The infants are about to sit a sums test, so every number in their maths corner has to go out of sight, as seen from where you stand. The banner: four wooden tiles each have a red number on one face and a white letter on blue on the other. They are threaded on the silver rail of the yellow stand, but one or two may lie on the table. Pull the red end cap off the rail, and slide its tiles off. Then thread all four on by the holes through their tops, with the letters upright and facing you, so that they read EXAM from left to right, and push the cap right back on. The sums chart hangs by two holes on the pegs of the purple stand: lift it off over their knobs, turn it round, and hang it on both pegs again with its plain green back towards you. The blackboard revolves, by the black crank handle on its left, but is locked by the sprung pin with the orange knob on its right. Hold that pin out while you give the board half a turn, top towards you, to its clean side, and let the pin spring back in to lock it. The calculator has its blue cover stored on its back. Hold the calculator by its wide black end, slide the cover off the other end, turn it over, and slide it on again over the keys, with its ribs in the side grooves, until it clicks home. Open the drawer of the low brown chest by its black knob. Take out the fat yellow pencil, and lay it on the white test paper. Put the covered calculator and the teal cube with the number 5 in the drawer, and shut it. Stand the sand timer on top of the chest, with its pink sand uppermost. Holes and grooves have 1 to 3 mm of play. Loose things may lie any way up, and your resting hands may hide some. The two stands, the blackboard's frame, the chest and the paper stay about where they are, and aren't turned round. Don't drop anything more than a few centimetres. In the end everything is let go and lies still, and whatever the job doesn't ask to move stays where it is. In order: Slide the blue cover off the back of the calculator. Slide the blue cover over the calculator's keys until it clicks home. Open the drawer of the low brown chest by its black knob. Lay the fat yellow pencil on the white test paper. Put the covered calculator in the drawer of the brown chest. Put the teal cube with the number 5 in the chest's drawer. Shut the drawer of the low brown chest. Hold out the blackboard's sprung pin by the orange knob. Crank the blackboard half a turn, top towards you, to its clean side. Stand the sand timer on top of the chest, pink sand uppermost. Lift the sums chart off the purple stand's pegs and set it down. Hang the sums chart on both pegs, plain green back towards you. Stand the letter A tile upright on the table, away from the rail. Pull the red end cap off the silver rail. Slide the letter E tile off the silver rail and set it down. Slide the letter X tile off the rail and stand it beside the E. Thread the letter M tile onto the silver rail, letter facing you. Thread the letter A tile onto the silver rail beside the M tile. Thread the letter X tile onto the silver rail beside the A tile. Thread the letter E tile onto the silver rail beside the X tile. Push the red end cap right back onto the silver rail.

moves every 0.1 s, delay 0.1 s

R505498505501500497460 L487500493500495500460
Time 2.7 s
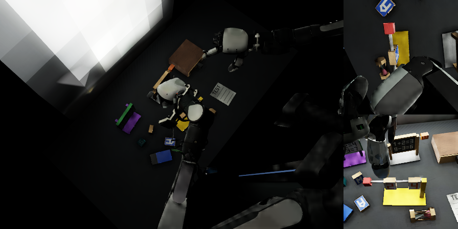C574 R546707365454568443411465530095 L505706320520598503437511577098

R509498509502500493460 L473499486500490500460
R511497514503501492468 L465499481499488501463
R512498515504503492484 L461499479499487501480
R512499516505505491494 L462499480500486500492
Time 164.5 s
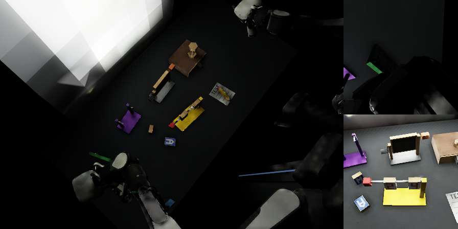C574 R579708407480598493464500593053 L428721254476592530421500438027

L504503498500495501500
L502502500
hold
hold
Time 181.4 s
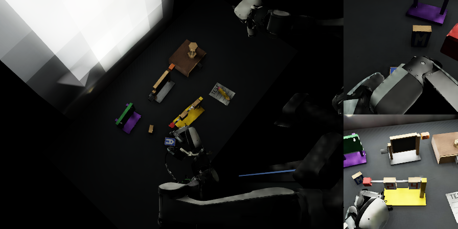C574 R579708407480598493464500593054 L498750293424564509511500599047

L498507500
L499504500
hold
hold
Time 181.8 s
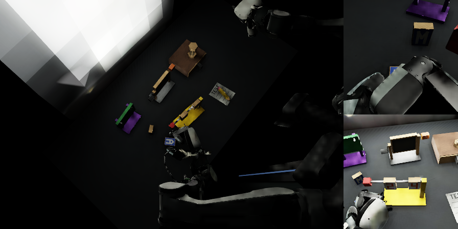C574 R579708407480598493464500593054 L497751292424564508511501599047

hold
L500501499500500500460
L500501499500500500460
L500500499500500500464
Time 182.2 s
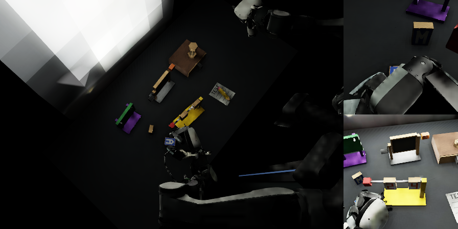C574 R579708407480598493464500593054 L497752292424564509512501599036

L500500500500500500472
L500500500500500500472
L500500500500500500472
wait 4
L500486500
L500471500
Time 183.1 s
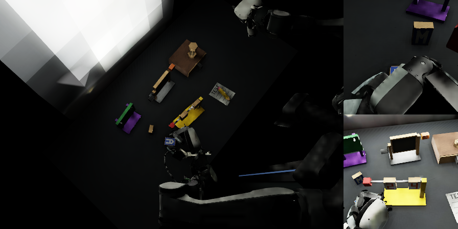C574 R579708407480598493464500593054 L497752292424565508512501599033

L501467492504496497490
L500468485508492495490
L498479482510490492490
L497489483510489491490
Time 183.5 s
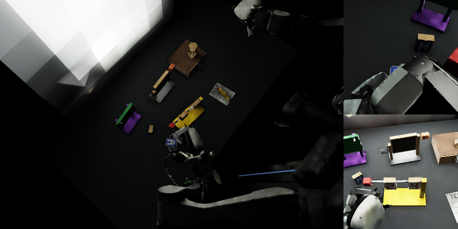C574 R579708407480598493464500593054 L499742289429570508505493600033

L494494485510488491490
L494496488510487491490
L493496490510487491490
L493496492510488491490
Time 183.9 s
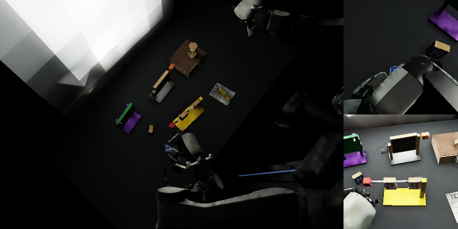C574 R579708407480598493464500593054 L497740284439579507486480597033

L491496493510488491490
L490496494510487491490
L489496495510487491490
L489497497510487491490
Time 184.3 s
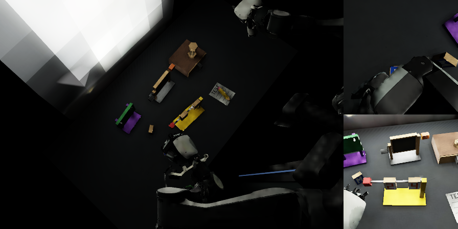C574 R579708407480598493464500593054 L495740281450586509465471589033

L488496498510487492490
L488496499510487492490
L487496499510487491490
L487496499510487491490
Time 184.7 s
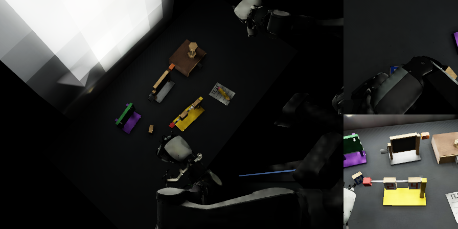C574 R579708407480598493464500593054 L492740280462591513445466576032

L485495499509487492490
L486496500510486492490
L486496500510486492490
L487497500510487492490
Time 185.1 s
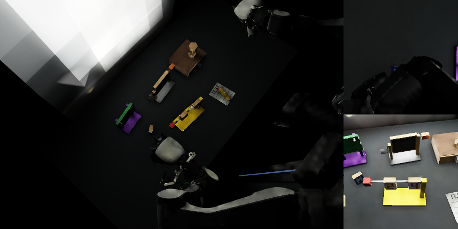C574 R579708407480598493464500593054 L488739280472594520427466559032

L487496499510487492490
L486497499510486492490
L487497499511486492490
L487497500511486493490
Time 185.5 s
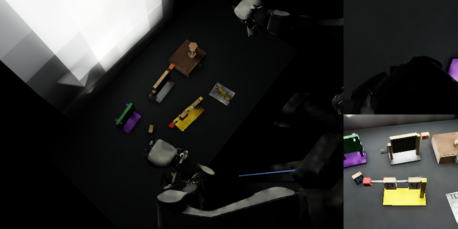C574 R579708407480598493464500593054 L484739280479593529413469539032

L488497499510487493490
L488498500510487492490
L488498499510486492490
L488498499511486493490
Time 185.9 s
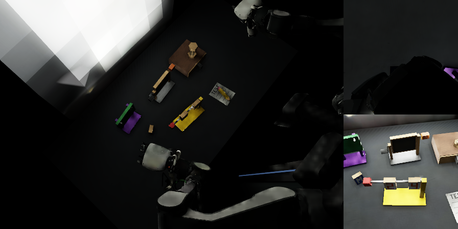C574 R579708407480598493464500593054 L480739279484590540404476517032

L488498499511486493490
L488499499511486493490
L488499499511486493490
L489500499511487493490
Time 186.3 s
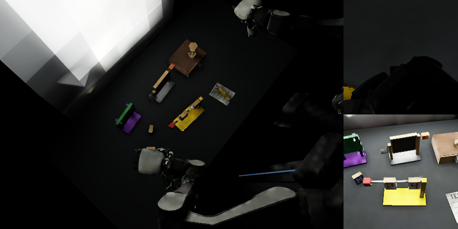C574 R579708407480598493464500593054 L476739279485585551401486494032

L489503499511487493490
L489506499510486493490
L492511500506491495490
L496514501503496498490
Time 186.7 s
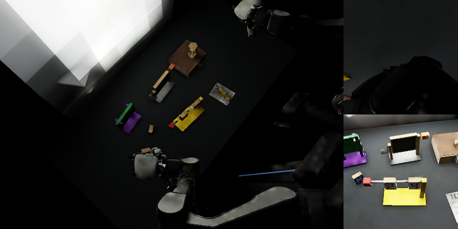C574 R579708407480598493464500593054 L472741278482578560403497475032

L500515502
L502510500
L501508500
L500508500
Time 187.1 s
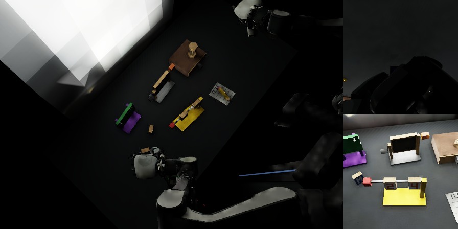C574 R579708407480598493464500593054 L472745279482577561404499473032

L500508500
L501509500
L500508500
L500507500
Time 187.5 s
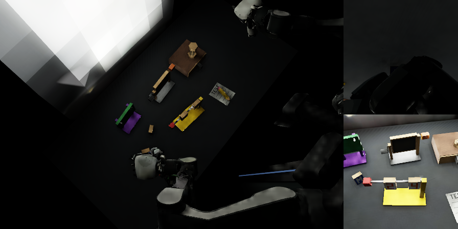C574 R579708407480598493464500593054 L472748279482577561404500473032

L500504500
hold
hold
hold
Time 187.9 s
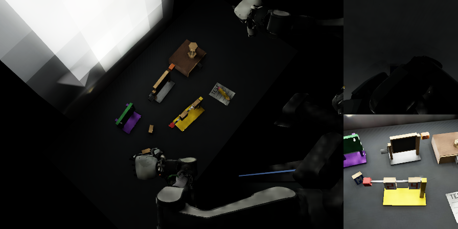C574 R579708407480598493464500593054 L472749279482577561404500473032

L500500500500500500520
L500500500500500500520
L500500500500500500515
L500500500500500500509
L500500500500500500506
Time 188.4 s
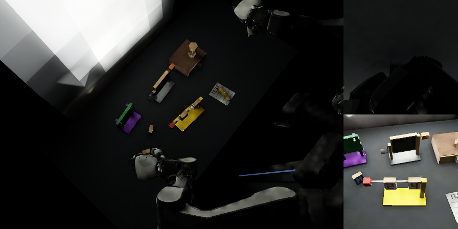C574 R579708407480598493464500593054 L472749279482577561404500473040

L500500500500500500505
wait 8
L500485499
L501471497
L501461496499502498500
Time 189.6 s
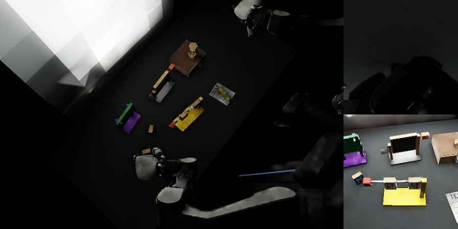C574 R579708407480598493464500593054 L473747279483578561404500473041

L500458495498503496500
L500463499497506492500
L501469503495509489500
L501473506496511488500
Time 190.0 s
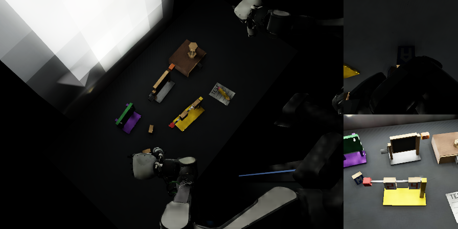C574 R579708407480598493464500593054 L475735278495583555402507481041

L500476508498512487500
L501478508499512487500
L501479508501512488500
L501480508502513488500
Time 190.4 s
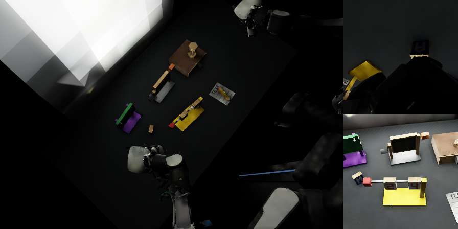C574 R579708407480598493464500593054 L478729280522586546403525500041

L502481508503513488500
L502481509505513489500
L503483509505513489500
L503484510506512490500
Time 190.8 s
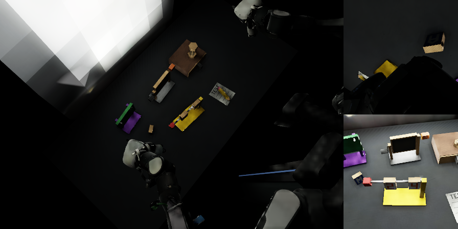C574 R579708407480598493464500593054 L480723281545582537411539521041

L504485512508511491500
L505487511509512493500
L505489511509512494500
L506491513510512498500
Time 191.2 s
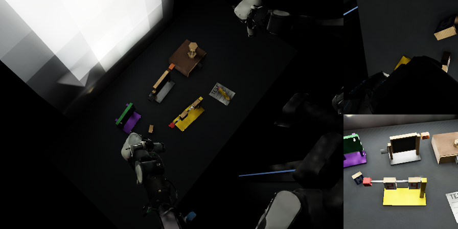C574 R579708407480598493464500593054 L483719284561573530423546545041

L507492515511511502500
L510495515512511507500
L512498515512510509500
L514501514512510511500
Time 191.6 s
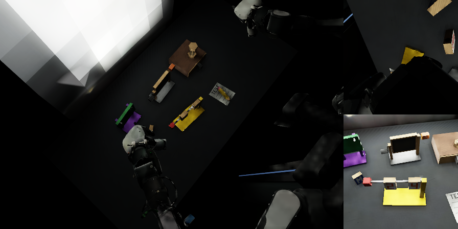C574 R579708407480598493464500593054 L485716290561573532428534561041

L514502514511510513500
L516503515509506511500
L516503515506503508500
L516503514505501505500
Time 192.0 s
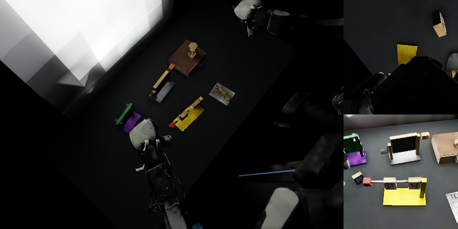C574 R579708407480598493464500593054 L489717295550579535432512572041

L511501509504500501500
L509502507502500501500
L506502506500500504500
L507500508501499503500
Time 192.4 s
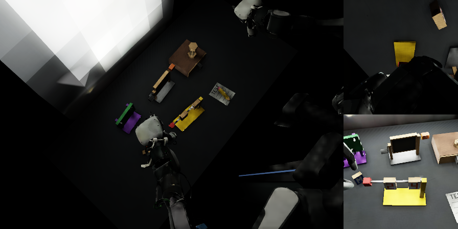C574 R579708407480598493464500593054 L492718298546581536432506573041

L509499509502499501500
L509500508502499502500
L508500507502499503500
L507500506
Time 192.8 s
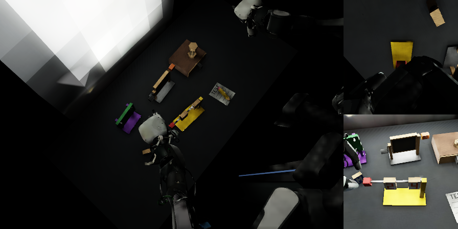C574 R579708407480598493464500593054 L495719301542583538431502572041

L504500504
L501500502
hold
hold
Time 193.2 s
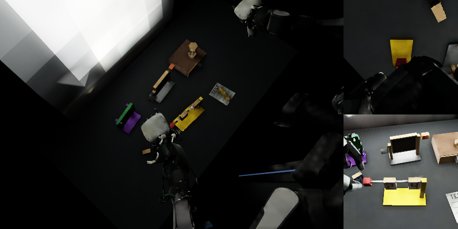C574 R579708407480598493464500593054 L496719302542582538431501572041

hold
L501507501500500500493
L503513502500500500493
L504516502
L504514502
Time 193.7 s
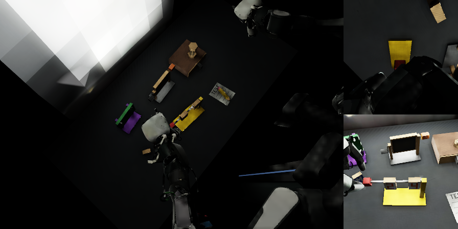C574 R579708407480598493464500593054 L497722303541582539431500572040

L503510502
L502509502
L502508502
L502508502
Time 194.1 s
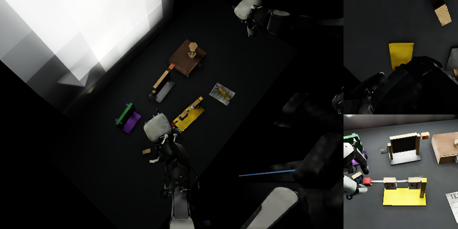C574 R579708407480598493464500593054 L498725303541582539431500572040

L502508502
L501506501
L500503500
hold
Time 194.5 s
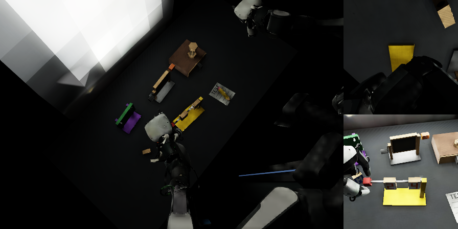C574 R579708407480598493464500593054 L498727304542582539431501573040

hold
hold
L500500500500500500462
L500500500500500500462
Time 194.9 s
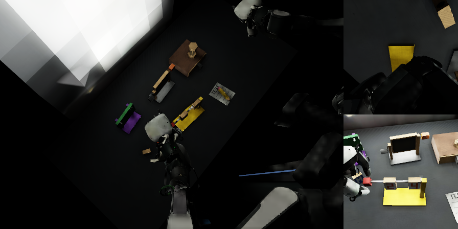C574 R579708407480598493464500593054 L498728304542582539431501573024

L500500500500500500479
L500500500500500500487
L500500500500500500487
L500500500500500500487
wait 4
L497500498
L495500495
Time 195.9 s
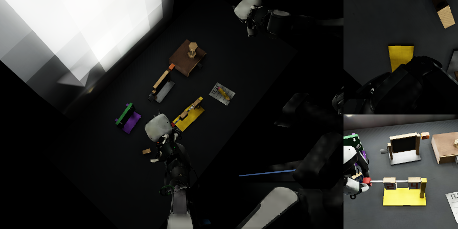C574 R579708407480598493464500593054 L498728304542582539431501573018

L492500493
L490500491
L489500490
L489500490
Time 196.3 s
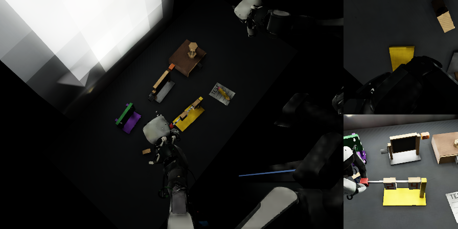C574 R579708407480598493464500593054 L496728301543582539431501573018

L487508484499503501490
L485517478499506500490
L493529480497509502490
L504537487497511502490
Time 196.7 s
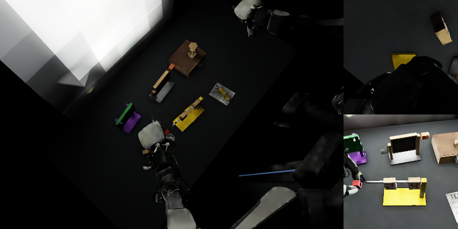C574 R579708407480598493464500593054 L492731296545581538435501576018

L514534494498510499490
L518530499499508500490
L517523503500507501490
L512515504501505501490
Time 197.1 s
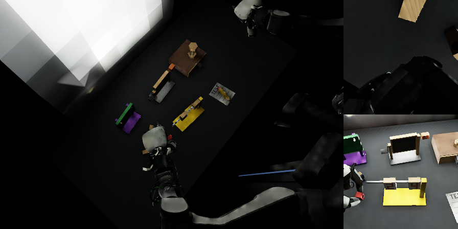C574 R579708407480598493464500593054 L496742294548582530444502583018

L507514502
L503514501
L501514501
L502509501
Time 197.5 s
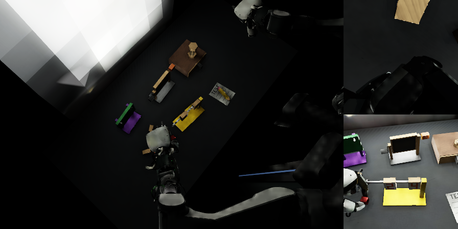C574 R579708407480598493464500593054 L498747295549582529447501585018

L502507500
L501507500
L500508500
L500509500
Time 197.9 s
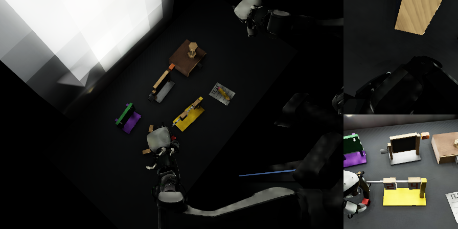C574 R579708407480598493464500593054 L499750295549582529447501585018

L500509500
L500507500
L501504500
hold
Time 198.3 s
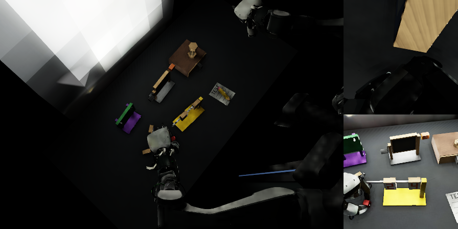C574 R579708407480598493464500593054 L499753295549582529447501585018

hold
hold
L500500500500500500523
L500498500500500500523
L500497500500500500518
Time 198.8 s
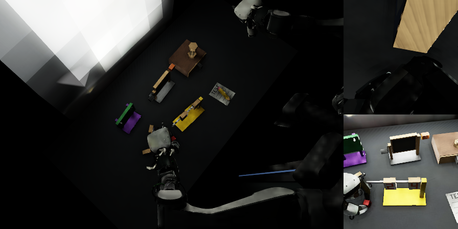C574 R579708407480598493464500593054 L499753295549582530447501585020

L500496500500500500510
L499497501500500500507
L499498500500500500506
L499499500500500500505
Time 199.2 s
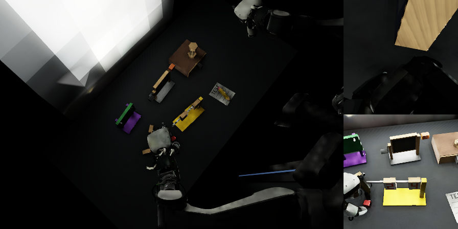C574 R579708407480598493464500593054 L499752295549582529447501585028

L499499500500500500505
hold
R491501488499498500478 L498489499
R482502476498497501478 L497479499
R476502470498495501486 L496473499
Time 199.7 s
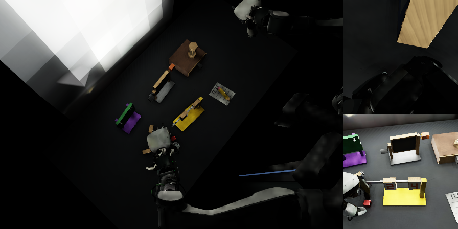C574 R577708404479597491464500593042 L499750294549582528448502585029

R473503468498494501495 L489471497499500500500
R474504468497495502500 L483471494497499500500
R476505468497495501500 L478471493496499501500
R477505469498495501500 L472473493495497500500
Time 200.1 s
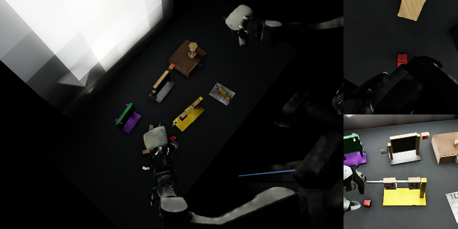C574 R569709393477596487459502591037 L496741293550582527447505585029

R477505469498495502500 L466476492493497499500
R477504469498495502500 L462478491492496500500
R485502479499497501500 L470485494495497502500
R484502479499497501500 L471485494495495503500
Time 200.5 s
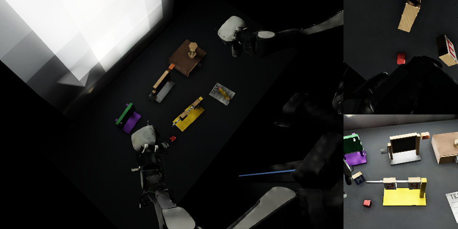C574 R559711381475595482453504588037 L484732290551583521444514581029

R481503475498496502500 L469485492493493502500
R478505470498495502500 L464483492493491502500
R484503478499496501500 L472487495496494503500
R485503478499496501500 L476490495497494504500
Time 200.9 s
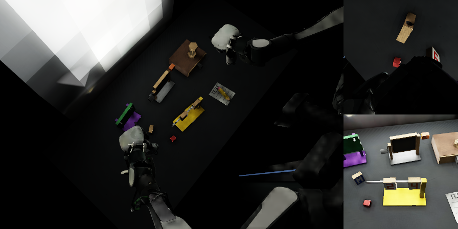C574 R554712373473594479450505587037 L475728288550584519437521575029

R482503474498497502500 L479491495496491503500
R479504470498496503500 L477490494496490503500
R476504467498495503500 L481491496498492502500
R476505467499494503500 L485493496498494502500
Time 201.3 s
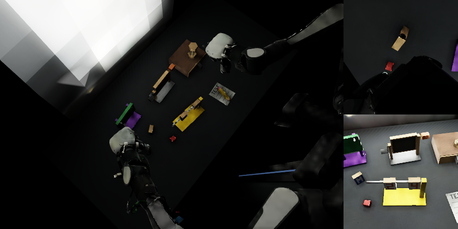C574 R547713364470592475448506585037 L468725286545587519429522567029

R477505467499494503500 L489495497498496501500
R478504468498495503500 L491495498499496501500
R478504468498496503500 L491496498498496501500
R478504468499496503500 L491495498498496500500
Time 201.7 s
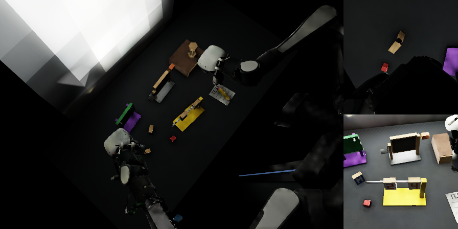C574 R538715352467590471442505581037 L464723285542589520424522561029

R478505467499495503500 L490495498499495500500
R478505466498495504500 L489493498499494499500
R478504467498495504500 L488493497499493499500
R479504467499495504500 L483490497500489499500
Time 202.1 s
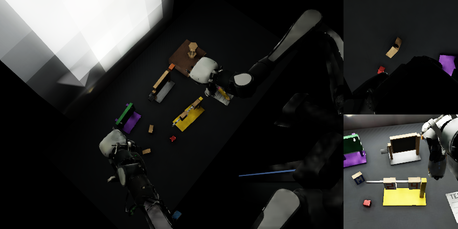C574 R530716340464587467438504578037 L459722283539590519420522556029

R478504467499495504500 L476489493497488502500
R479505466498495503500 L472488492496487504500
R479505466498496504500 L474488494497487504500
R479505466498496505500 L476488495498488505500
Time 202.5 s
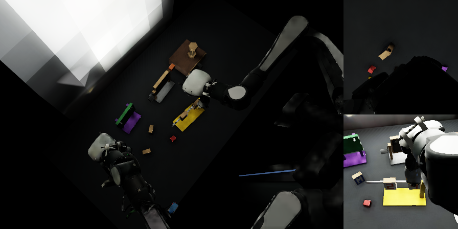C574 R522718328461584463434502575037 L450717279532592521411522541029

R480506466499495504500 L477489495498488505500
R488505479499497502500 L473487492497486507500
R495502490 L470485491497483508500
L481489496498489505500
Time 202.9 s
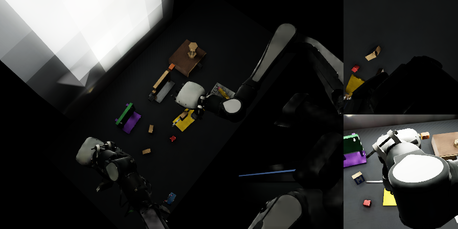C574 R515719317459581459430500571037 L440713275520595522404515522029

L484490497498491505500
L483490497498490505500
L483490497498490505500
L489493499499494503500
